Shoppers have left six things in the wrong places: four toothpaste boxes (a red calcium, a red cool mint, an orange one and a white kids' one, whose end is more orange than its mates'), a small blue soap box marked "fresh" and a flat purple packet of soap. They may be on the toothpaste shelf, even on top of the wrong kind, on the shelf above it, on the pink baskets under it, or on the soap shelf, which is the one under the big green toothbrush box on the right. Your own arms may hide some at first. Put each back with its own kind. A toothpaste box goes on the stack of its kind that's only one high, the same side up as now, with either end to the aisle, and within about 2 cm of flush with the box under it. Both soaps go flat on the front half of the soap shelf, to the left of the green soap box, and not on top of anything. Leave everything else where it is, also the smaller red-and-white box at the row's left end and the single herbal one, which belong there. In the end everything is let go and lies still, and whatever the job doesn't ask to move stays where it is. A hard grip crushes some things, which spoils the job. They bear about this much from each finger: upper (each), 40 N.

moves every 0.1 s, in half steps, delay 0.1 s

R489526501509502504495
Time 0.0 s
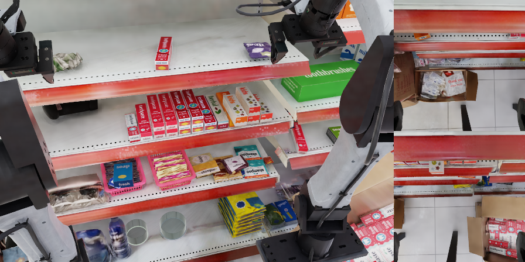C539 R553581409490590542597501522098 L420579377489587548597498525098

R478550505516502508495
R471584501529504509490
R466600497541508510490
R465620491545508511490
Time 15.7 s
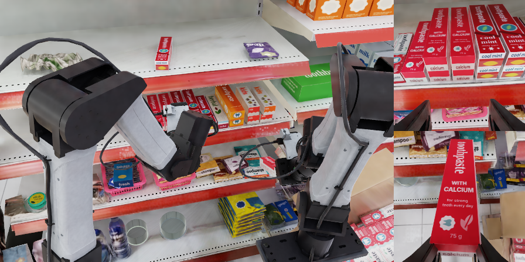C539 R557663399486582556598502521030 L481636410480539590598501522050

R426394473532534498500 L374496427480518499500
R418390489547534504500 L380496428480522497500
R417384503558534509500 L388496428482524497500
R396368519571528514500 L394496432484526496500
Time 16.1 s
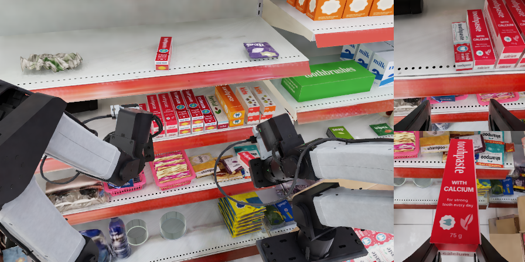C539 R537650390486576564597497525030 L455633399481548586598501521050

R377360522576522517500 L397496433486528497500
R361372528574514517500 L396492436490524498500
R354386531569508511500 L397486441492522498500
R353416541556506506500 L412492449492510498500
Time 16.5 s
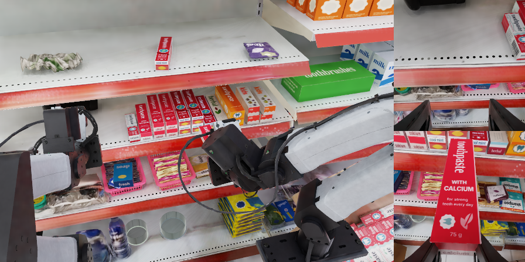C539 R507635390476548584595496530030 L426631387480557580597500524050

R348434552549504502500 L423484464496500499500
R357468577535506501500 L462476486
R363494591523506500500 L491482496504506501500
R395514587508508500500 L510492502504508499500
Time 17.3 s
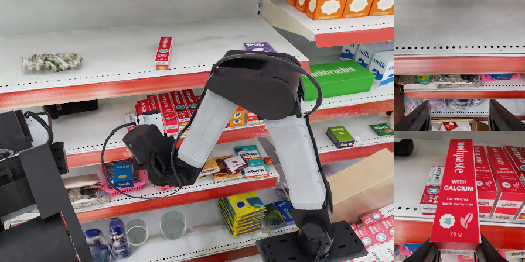C539 R469639409476532592596494527030 L416630382479559578597501525050

R474490561504508507500 L504492501
R484482546507508506500 L506492501
R489474528507506506500 L504492501
R490472516505504505500 L504492501
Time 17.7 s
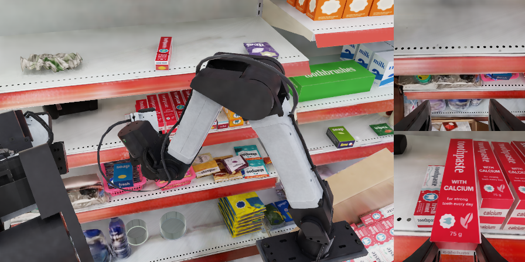C539 R466642416478533592597495525030 L416630382480559578597500525050

R490472514505502505500 L502494500
R492472515505502505500
R494474515505504505500
R495476513505504505500
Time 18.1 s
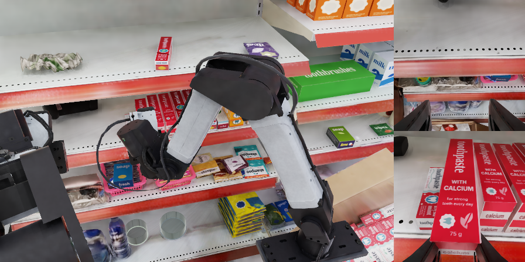C539 R465641416478532592597495525030 L416629383480558579597500524050

R498480508503502503500
R503488505
R503490503
R501490502
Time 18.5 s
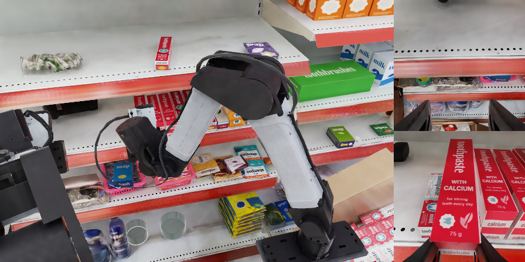C539 R465640417478531592597496525030 L416629383480558579597500524050

R502490500
R500490500
R500490500
R500490500
R500492500
R500492500
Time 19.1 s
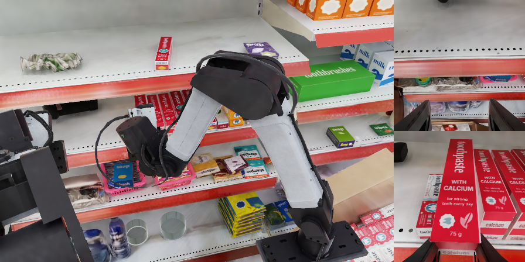C539 R465640418478531593597496524030 L416629383480558579597501524050

R500492500
R500494500
hold
hold
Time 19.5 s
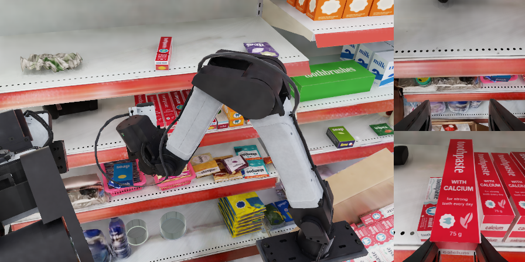C539 R465639418478530593597496524030 L416629383480558579597501524050

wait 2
R494512509489494501500
R489520518479488503500
R487518528481490501500
R481506532490492506500
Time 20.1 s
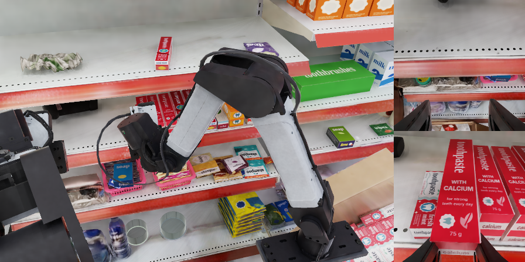C539 R466641420478536591597495525030 L416629383480558579597501524050

R480506524497494505500
R483518518498494501500
R486530513496496499500
R489540512495496497500
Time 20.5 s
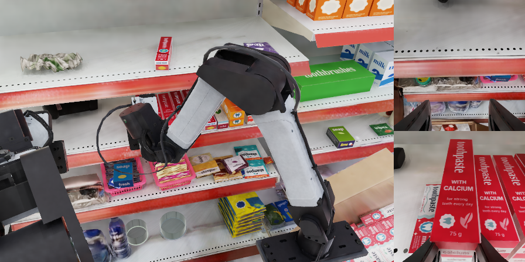C539 R464638424476535591597500525030 L416629383480558579597501524050

R490546506493496494500
R493544502493496494500
R492540498493494494500
R492540498493494494500
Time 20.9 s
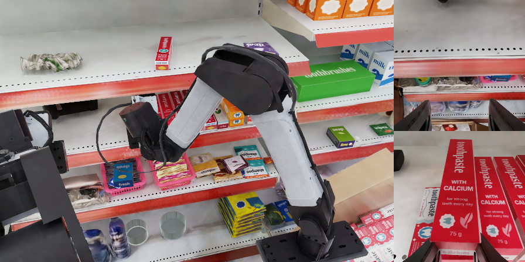C539 R464638426476534591597501525030 L416629383480558579597501524050

R492540498493496494514
R494540499493496494508
R497536497495496495500
R499528498495496495500
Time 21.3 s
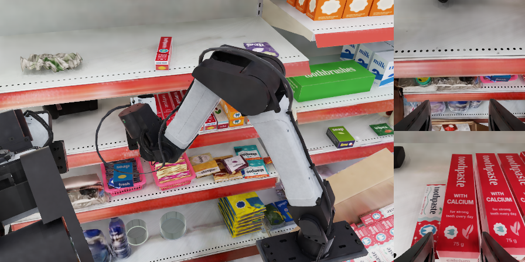C539 R463640426476535590597500526039 L416629383480558579597501524050

R506516477499500498500
R511508455500504500500
R523506436500506500500
R530506421502508500500
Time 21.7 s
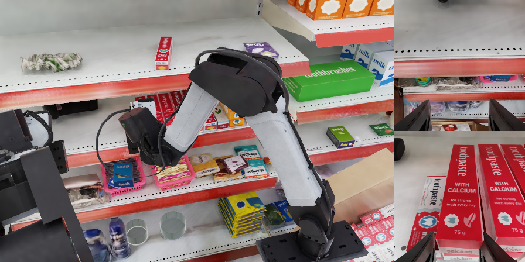C539 R463643423476537590596499527038 L416629383480558579597501524050

R520516422505510505500
R507524432508514508500
R487564437510514509540
R476614440510516502540
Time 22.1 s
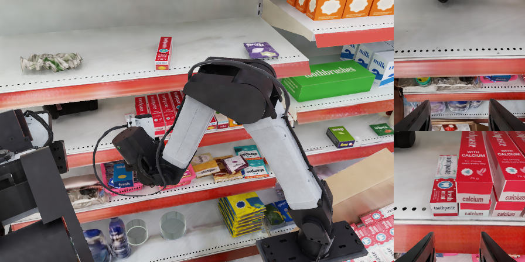C539 R462647412475534590597501526049 L416629383480558579597501524050

R464642456509514498525
R452632469512514503508
R446622486512514503500
R444624492510512501500
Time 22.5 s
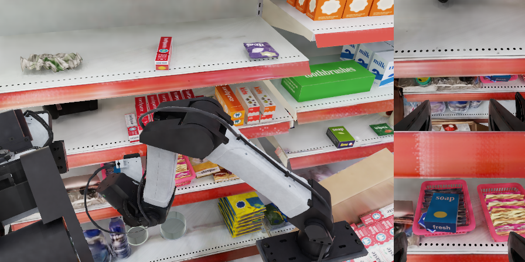C539 R453672405478532592597499523084 L416629383480558579597501524050

R457604514509512498500
R473588532506510493500
R484552547505508497500
R489526559504506501500
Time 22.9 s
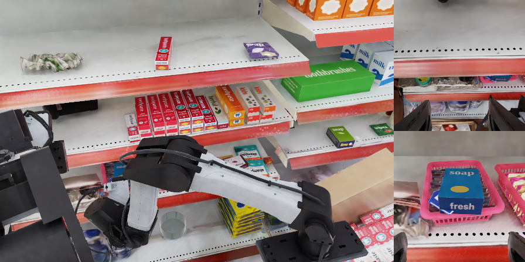C539 R443691407480529594598499521085 L416629383480558579597501524050

R499512543
R501506519
R502506499
R500508492
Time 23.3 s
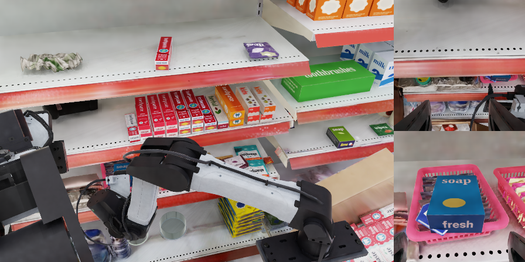C539 R443692415483528595599501517085 L416629383480558579597501524050

R500508492
R502508492
R502506492
R500504494
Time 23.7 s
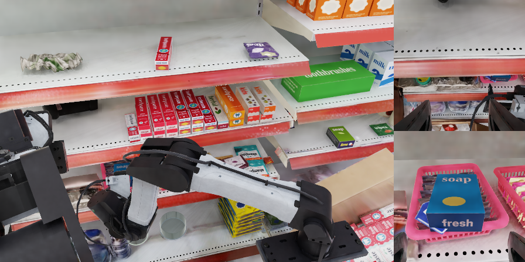C539 R443693415483528595598500517085 L416629383480558579597501524050

R500502494
R499502496
hold
hold
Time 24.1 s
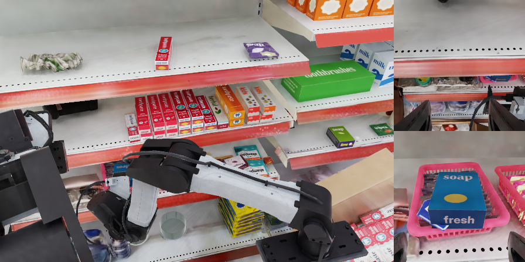C539 R443693414483528594598499518085 L416629383480558579597501524050

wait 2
R496506517
R489514534499500498500
R489516545
R493514552
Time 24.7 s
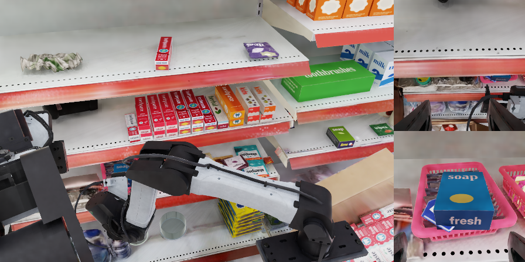C539 R441694415482527594598500519085 L416629383480558579597501524050

R499510553
R498510549
R497510545
R497508543
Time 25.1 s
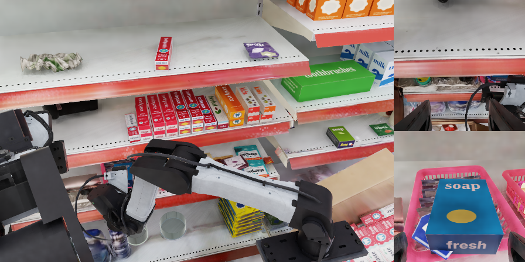C539 R440695423483527595598500518085 L416629383480558579597501524050

R500510539499500498500
R501510535
R502510525
R504508516
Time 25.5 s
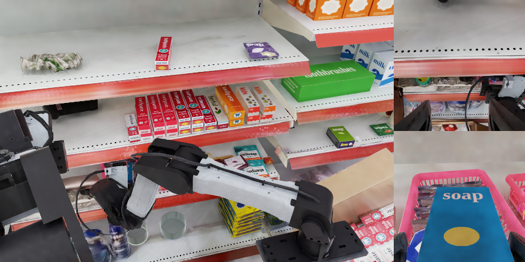C539 R439696428483527595598500517085 L416629383480558579597501524050

R501504511498500500495
R501500511498500500495
R501502511498500500490
R503502511498500500490
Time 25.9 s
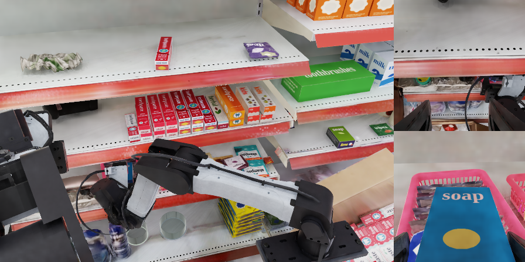C539 R439697428483527595598500518078 L416629383480558579597501524050

R503502511498500500490
R503502511498500500490
R504496501502500499490
R502488490509502496490
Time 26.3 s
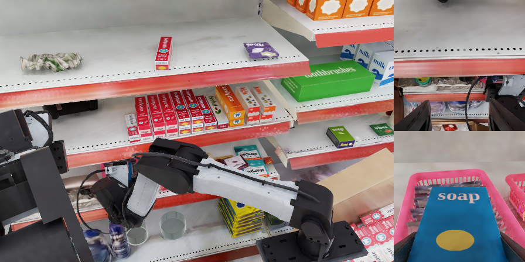C539 R439697429484528595599499517063 L416629383480558579597501524050

R498484491508500500490
R500484498508500502495
R502486499506502501495
R505494497504502499495
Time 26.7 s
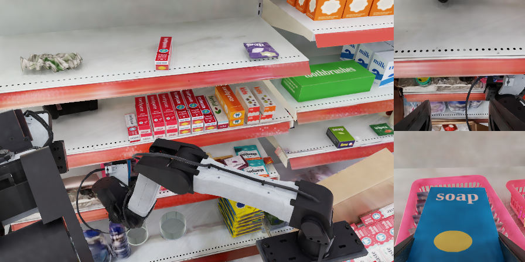C539 R439695430482524595598500518061 L416629383480558579597501524050

R505496495502502499505
R505496495
R505496497
R505496497
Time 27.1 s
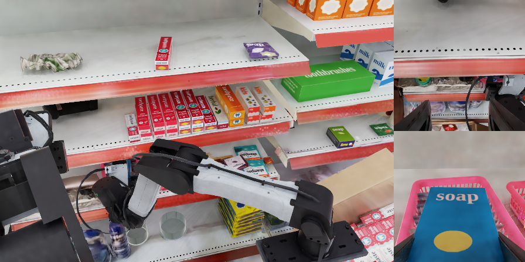C539 R439695430482524595598500518061 L416629383480558579597501524050

R505496497
R507498498
R505498497
R503500495
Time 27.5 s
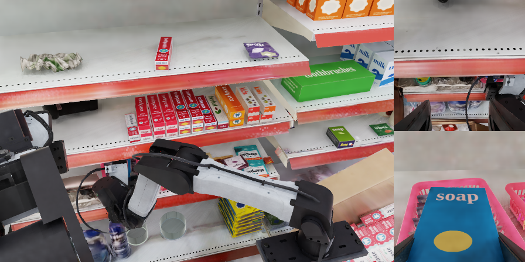C539 R439694430483523596598500518061 L416629383480558579597501524050

R501500496
hold
R497496497
hold
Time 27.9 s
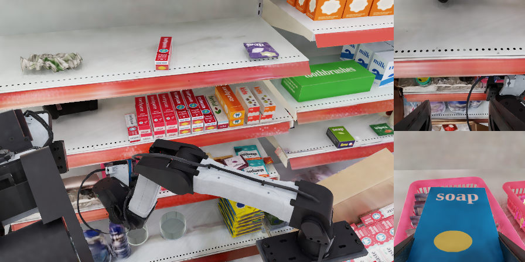C539 R440695429484523596599499517061 L416629383480558579597501524050

R498496500
R498494501
R498496501
R497486487
R499478473503500503500
R499468463505500503500
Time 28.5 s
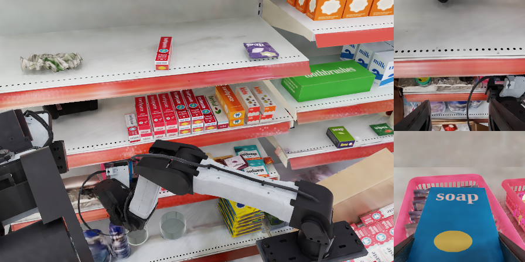C539 R441696428484524596598498517061 L416629383480558579597501524050

R493456463507500506500
R490448465506500508500
R490442466506502510500
R501430473501500513500
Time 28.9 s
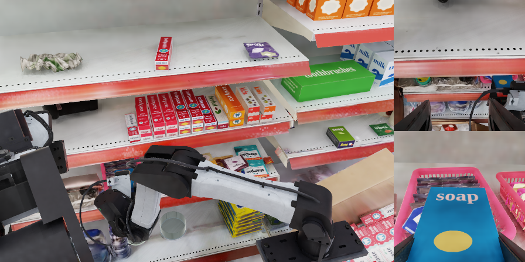C539 R443696420483522596598496518061 L416629383480558579597501524050

R512422478496496516500
R549422502490498516500
R577430522486498515500
R598444529482496512500 L515488508502494499506
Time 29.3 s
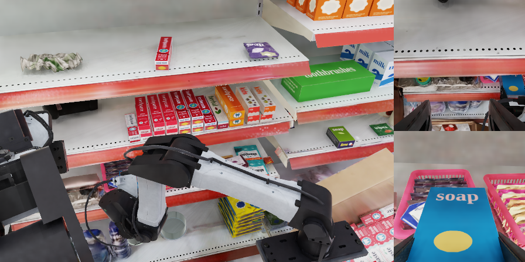C539 R451689414482525595598496520061 L416629383480558579597501524050

R615458535479496509500 L527476515506488500506
R622466533478494505500 L557452529512488501500
R621468529476490504500 L571436539516488502500
R620470531476488504500 L587422547522492502500
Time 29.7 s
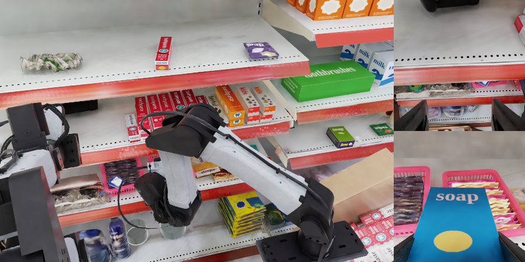C539 R475684418484536592598497518061 L425624386482554582598501521055

R620472533477486502500 L590418550524494502500
R619474535479484503500 L596418551523496500500
R618476532481482503500 L600416554523498500500
R618476532483482502500 L604420555523500500500
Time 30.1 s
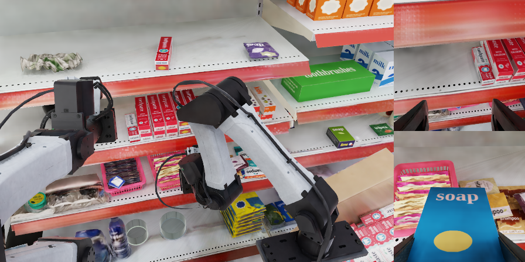C539 R502681423485547587598499517061 L446610396489544589599501512055

R616476532485480502500 L606422554521502499500
R613474535491478504500 L607428556519504499500
R612472537497478505500 L607432558519506499500
R611472541503478505500 L588450558515506500500
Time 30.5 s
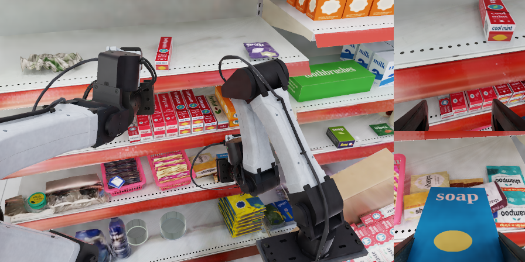C539 R529680429488556582599500515061 L467596406497533595600500503055

R613470543507478506500 L572468556510506502500
R616470546515480506500 L534492560506500501500
R619470545519480507500 L508508566
R623476550525482506500 L494516546
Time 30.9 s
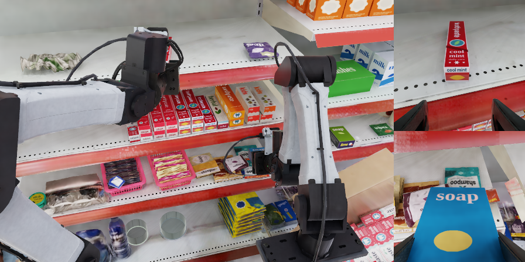C539 R555678434490555583599501512061 L479591415501526596600499499055

R627482551527486507500 L494512525
R626498547527488509500 L502506509
R625508542524490510500 L502504507500502500500
R623518546526496511500 L500506506
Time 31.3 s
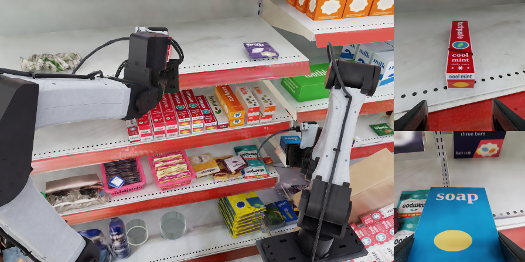C539 R583676443493543590600501507061 L478592419500527596600500500055

R623520550529500509500 L500506506
R605528551527502509500 L500506506
R590530550523502508500 L500506506
R544532555516498504500 L500506506
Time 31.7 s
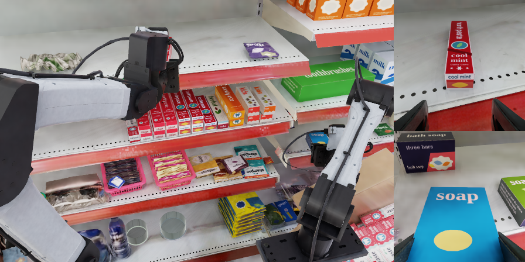C539 R605681451499530595600501501061 L478592419500527596600499500055

R508532558508494502500 L501506504
R494522540503494503500 L501504504
R490512524501494502500
R496508509
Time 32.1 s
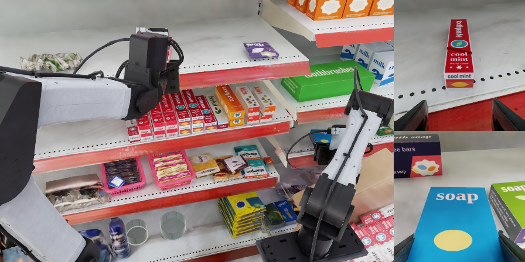C539 R609684458499525597600500501061 L478593420500527596600500500055

R501508504
R501508504
R501508504
R500508502
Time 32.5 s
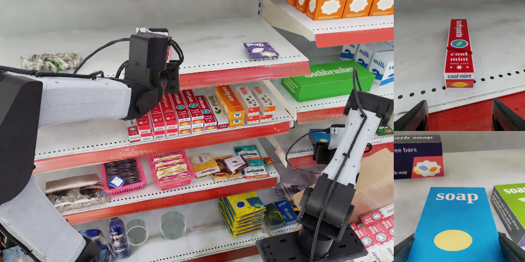C539 R609685459499525597600500501061 L478593420500527596600500500055

R498504501
hold
hold
hold
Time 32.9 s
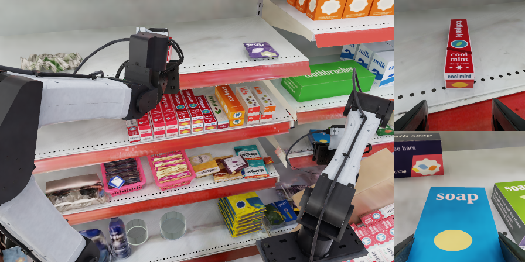C539 R609685459499525597600501501061 L478593420501527596600500500055

hold
hold
hold
hold
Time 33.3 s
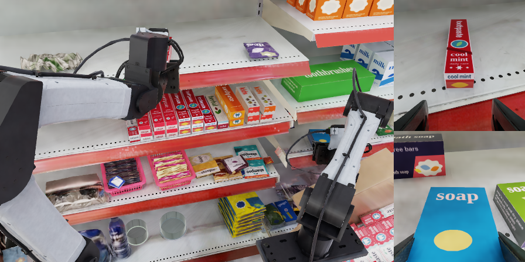C539 R609685460497525597600501502061 L478593420501527596600500500055

hold
R501504511498500501500 L501502519
R503508521 L505506538500502502500
R505508528498500501500 L502510548
R502508532 L503514546
R498508531 L502508540
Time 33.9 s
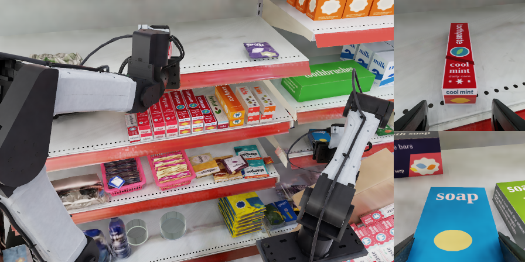C539 R610687463497527596600503503061 L478594426500527596600500500055

R497506528 L503506538
R498508522 L500510531500500500500
R501510519 L500516525
R502512517 L501516513
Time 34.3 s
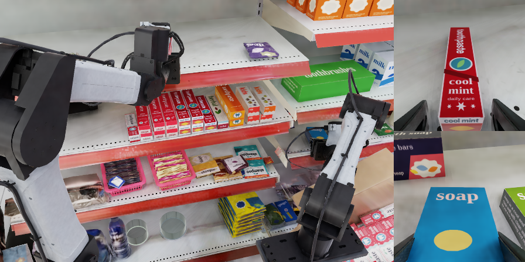C539 R609688467495526596600503505061 L478595433500527596600500500055

R500514515 L501510504
R500508508 L502502500500500500495
R501504504 L502500500500500500495
R503500505 L502502500500500500490
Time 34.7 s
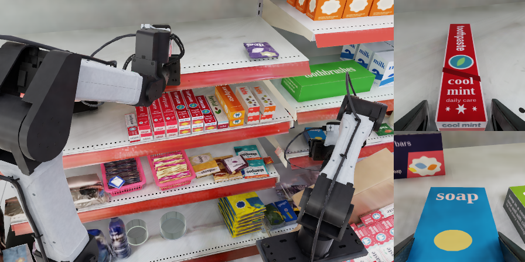C539 R609690468495527596600503505061 L478597434500527596600500500052

R505500503 L502502500498500500490
R505500503499502498514 L502504500498500500490
R503502503500502498512 L500502500498500500490
R501502502500502498506 L502492484498498500490
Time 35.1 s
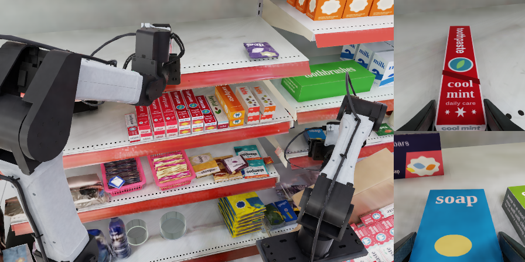C539 R609690469495527596600503504070 L478596434500527596600500500038

L506482468498494501490
R502496476497500497500 L510466435506492501490
R508486453495498497500 L515454407516488500490
R506476436493496496500 L526458374525488500490
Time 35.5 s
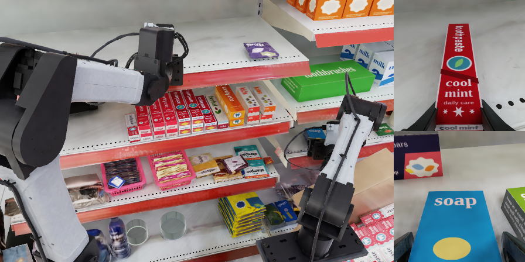C539 R608691468496528596600504504073 L480595429500528596600502500031

R511448441495496495500 L530468357527484499505
R509416449504494493500 L536498350523484500500
R499408448506492491500 L536518352519484499500
R477400438506490491525 L536548359512484495500
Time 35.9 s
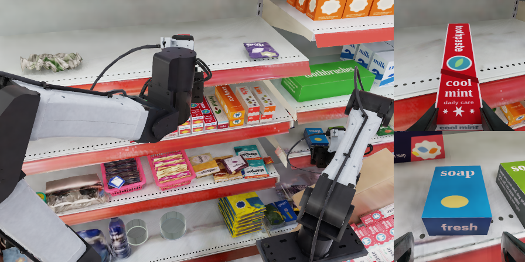C539 R609688457496534594600505503073 L493590407502513599600500498031

R460392430506488493525 L537564365508484492500
R437372430506486493512 L540584384501486488500
R420360432503484495500 L545604404493486488500
R419354438503488495500 L543620443485488494500
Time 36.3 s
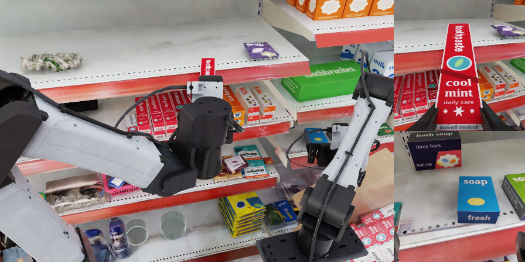C539 R601674445493535593600504506098 L507599386505508600600497495031

R424356441502492492500 L542618474483490494500
R420360449501496496500 L528600526484488496500
R422362451 L530576561487486493500
R423358455501502496500 L521558602493484494500
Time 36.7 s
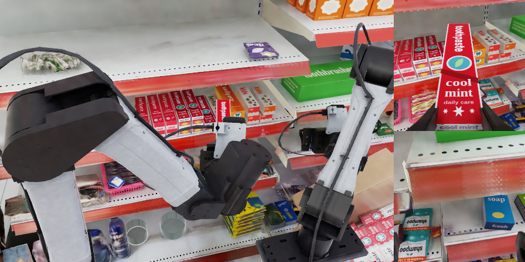C539 R588651436489537592599504510098 L516620384502520598600502498031

R426360458501504496500 L512552629499482498500
R429352463505508495500 L502546637500480498500
R432352468508510494500 L496544635500480500500
R433360473505512495500 L486538610499480496500
